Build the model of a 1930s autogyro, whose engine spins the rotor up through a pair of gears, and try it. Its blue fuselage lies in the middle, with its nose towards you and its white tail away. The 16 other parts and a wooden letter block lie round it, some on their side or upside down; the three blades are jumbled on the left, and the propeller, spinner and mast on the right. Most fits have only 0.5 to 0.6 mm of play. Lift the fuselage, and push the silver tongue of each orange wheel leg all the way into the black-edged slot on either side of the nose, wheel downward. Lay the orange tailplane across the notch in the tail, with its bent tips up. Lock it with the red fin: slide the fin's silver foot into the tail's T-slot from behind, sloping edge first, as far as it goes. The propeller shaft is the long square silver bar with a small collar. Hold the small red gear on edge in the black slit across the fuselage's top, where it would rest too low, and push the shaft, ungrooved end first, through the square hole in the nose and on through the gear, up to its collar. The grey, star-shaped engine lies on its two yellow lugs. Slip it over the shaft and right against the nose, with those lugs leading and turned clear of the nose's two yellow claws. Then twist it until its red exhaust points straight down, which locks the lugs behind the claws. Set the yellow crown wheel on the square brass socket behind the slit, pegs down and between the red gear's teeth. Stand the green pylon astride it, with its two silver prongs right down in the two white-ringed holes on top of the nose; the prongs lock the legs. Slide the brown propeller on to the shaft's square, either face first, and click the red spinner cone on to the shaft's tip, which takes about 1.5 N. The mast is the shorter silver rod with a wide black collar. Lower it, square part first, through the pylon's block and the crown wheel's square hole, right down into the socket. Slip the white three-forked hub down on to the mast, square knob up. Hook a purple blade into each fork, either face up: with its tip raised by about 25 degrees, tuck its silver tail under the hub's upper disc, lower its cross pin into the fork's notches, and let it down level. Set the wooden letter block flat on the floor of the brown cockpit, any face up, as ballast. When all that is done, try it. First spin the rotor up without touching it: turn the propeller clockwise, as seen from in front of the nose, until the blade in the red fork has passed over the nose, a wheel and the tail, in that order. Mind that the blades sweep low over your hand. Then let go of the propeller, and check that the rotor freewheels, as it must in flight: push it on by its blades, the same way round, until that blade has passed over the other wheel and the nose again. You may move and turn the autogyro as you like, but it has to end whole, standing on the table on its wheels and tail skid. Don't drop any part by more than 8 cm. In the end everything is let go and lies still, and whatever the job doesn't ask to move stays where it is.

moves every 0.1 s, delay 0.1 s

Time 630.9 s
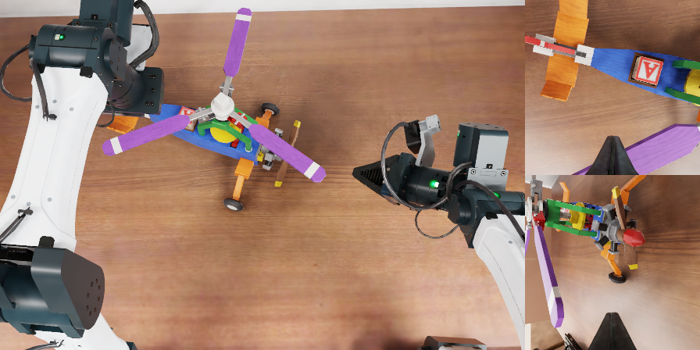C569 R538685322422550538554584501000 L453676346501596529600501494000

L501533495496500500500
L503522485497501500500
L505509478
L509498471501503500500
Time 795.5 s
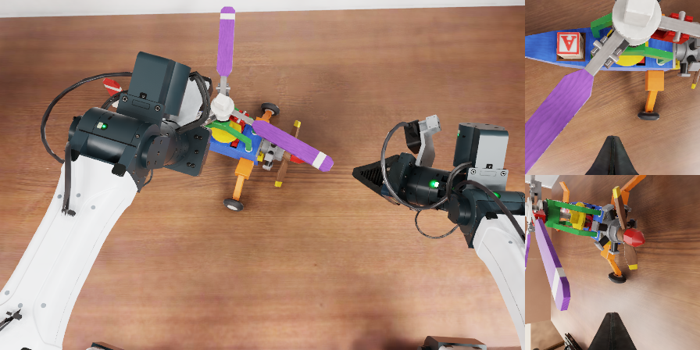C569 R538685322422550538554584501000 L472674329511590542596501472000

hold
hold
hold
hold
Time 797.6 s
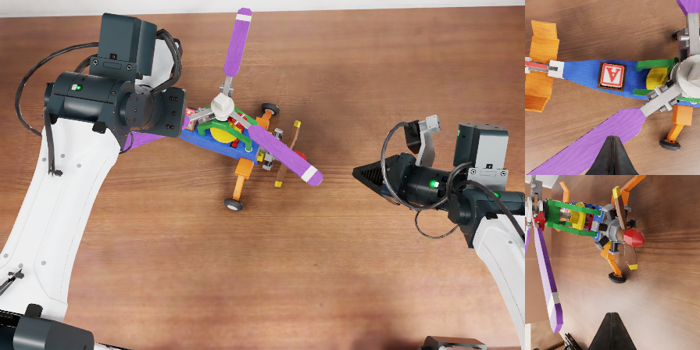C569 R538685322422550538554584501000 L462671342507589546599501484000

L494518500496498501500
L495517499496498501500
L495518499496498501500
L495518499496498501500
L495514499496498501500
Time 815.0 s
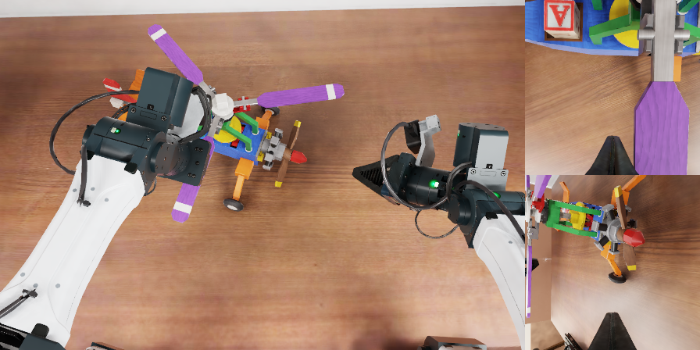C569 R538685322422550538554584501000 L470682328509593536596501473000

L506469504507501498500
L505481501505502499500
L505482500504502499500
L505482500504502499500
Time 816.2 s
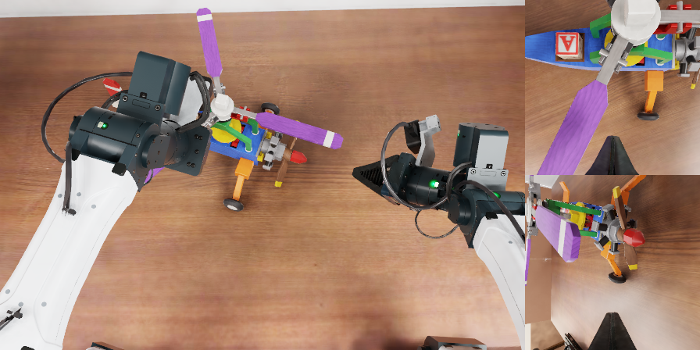C569 R538685322422550538554584501000 L472674329511590541596501472000

hold
hold
hold
hold
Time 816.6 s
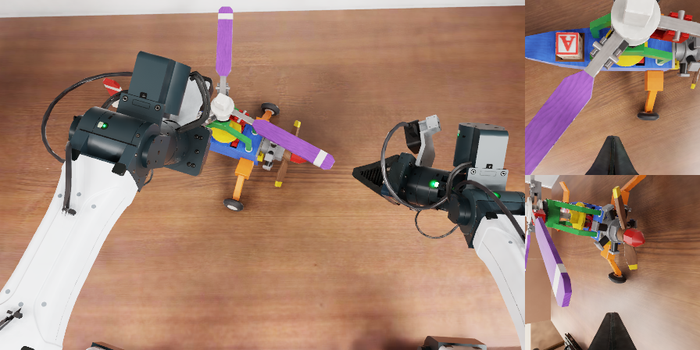C569 R538685322422550538554584501000 L472674329511590541596501472000

hold
hold
hold
hold
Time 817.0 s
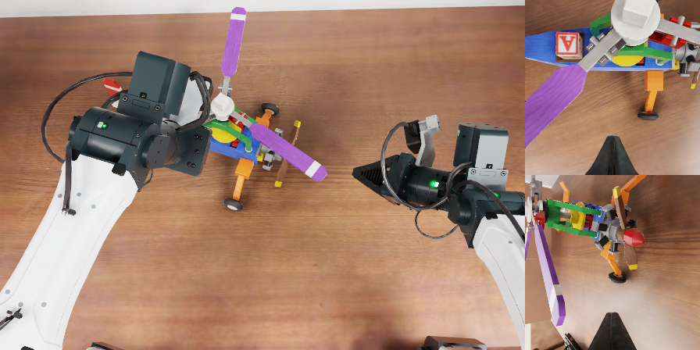C569 R538685322422550538554584501000 L472674329511590541596501472000

hold
hold
L492490509500497500500
L484480518500494500500
L480483528501492500500
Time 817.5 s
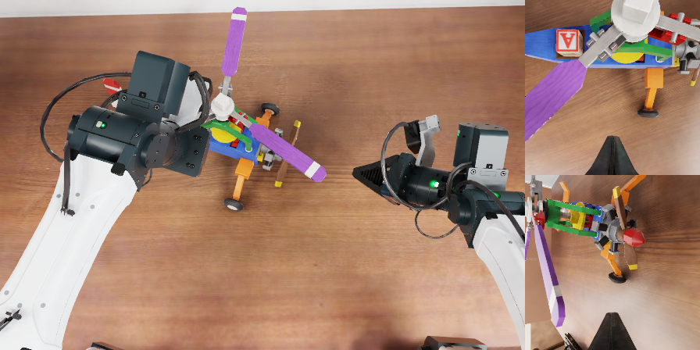C569 R538685322422550538554584501000 L470670329511590542596501473000

L480499530500492500500
L482513524497493500500
L486513520498494500500
L489510518500495500500
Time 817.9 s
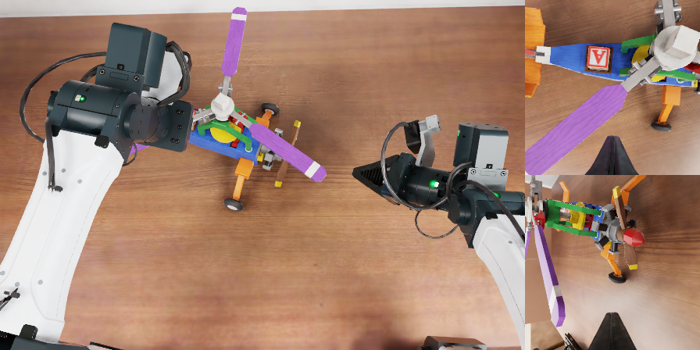C569 R538685322422550538554584501000 L464670336507591542598501481000

L492509516500496500500
L493511514499497500500
L493513513499497500500
L494512513499497500500
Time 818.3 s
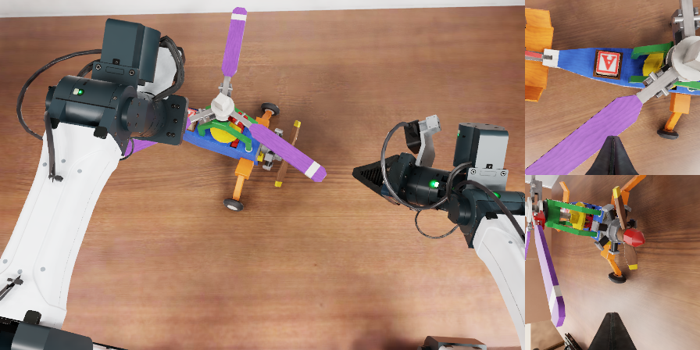C569 R538685322422550538554584501000 L463671338506590543598501483000

L493514511499497500500
L493516510498497500500
L494516508497497500500
L496517505496498500500
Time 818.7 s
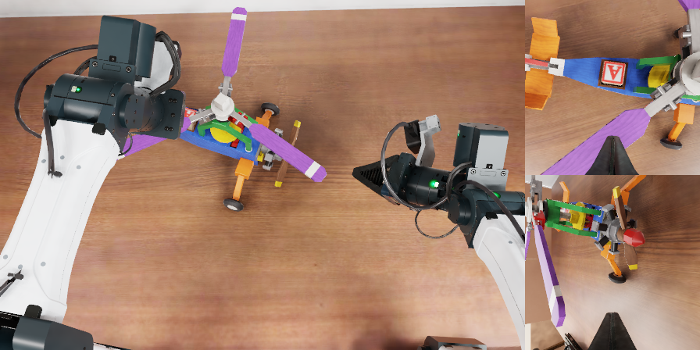C569 R538685322422550538554584501000 L462671341506589545599501484000

L497516504496498500500
L496514504497498500500
L496514504497498500500
L496514504497498500500
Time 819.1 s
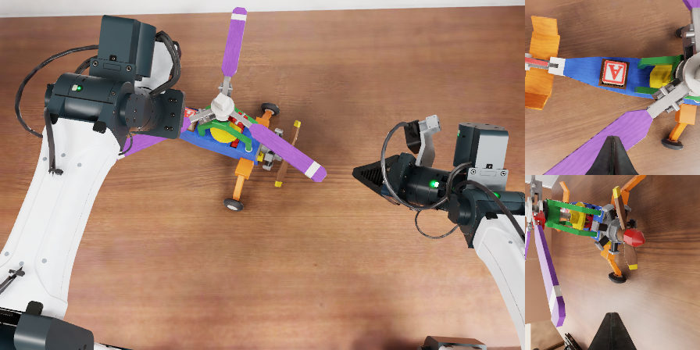C569 R538685322422550538554584501000 L462672341506589545599501485000

L497513501497499500500
L499509500
L500504500
hold
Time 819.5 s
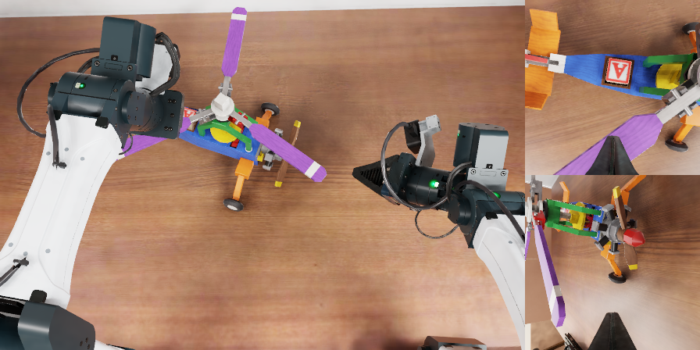C569 R538685322422550538554584501000 L461675342505590543599501486000

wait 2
L498503512500498500500
L496506524
L496512523
L498512516503498500500
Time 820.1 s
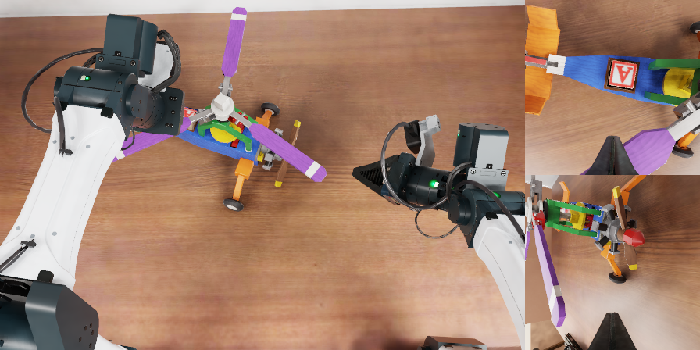C569 R538685322422550538554584501000 L459681346504592540599501487000

L501510503503500499500
L501517492
L504510481500501500500
L507498474502503500500
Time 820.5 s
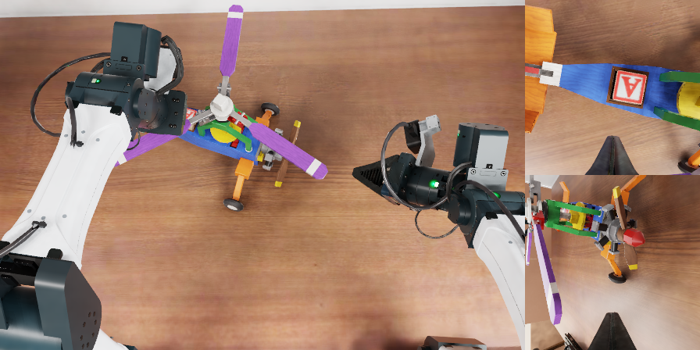C569 R538685322422550538554584501000 L459689346504592539599501488000

L512487469504504499500
L518482469505506499500
L521484473504507499500
L521488477503507499500
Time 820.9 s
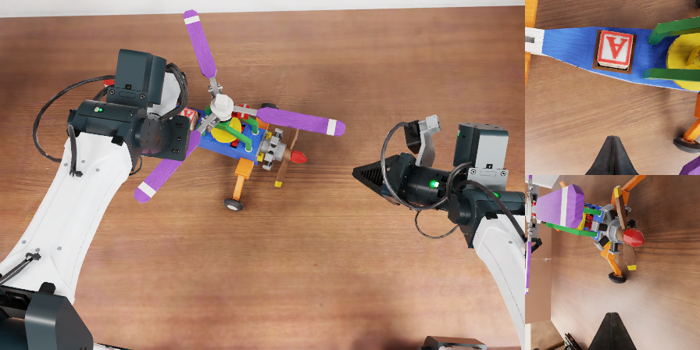C569 R538685322422550538554584501000 L463688336506591540598501483000

L518491481503507500500
L517492483502506500500
L516490486503506499500
L516489488503506499500
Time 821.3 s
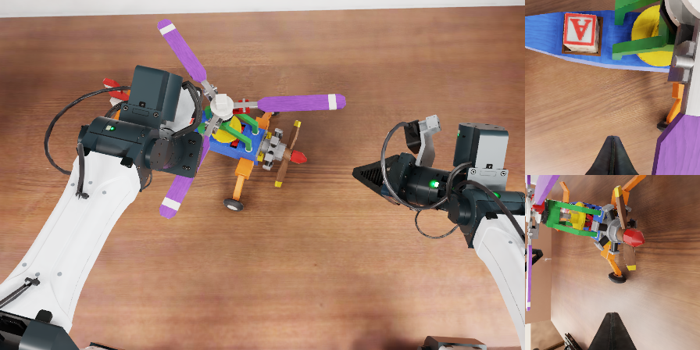C569 R538685322422550538554584501000 L468688332509592539597501476000

L513479490503505499500
L512470492503504499500
L508458495503503499500
L508446503507502498500
